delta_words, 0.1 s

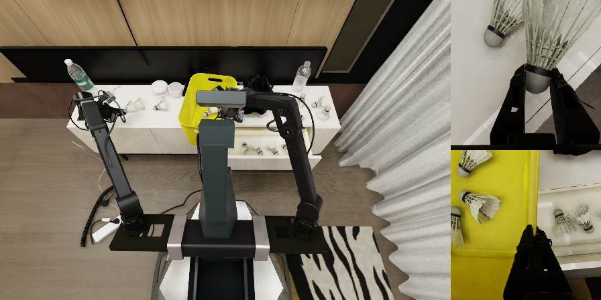R 24 767 597, 4 82 57, 99 6 -16, 3. L -532 883 706, 53 65 54, 71 0 -70, 23. Camera 950, 0 88 48, 100 0 0

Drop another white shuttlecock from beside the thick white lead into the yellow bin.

R right 0 close 3 L right 44 up 49 away 10 cw 2 tipleft 1 close 23
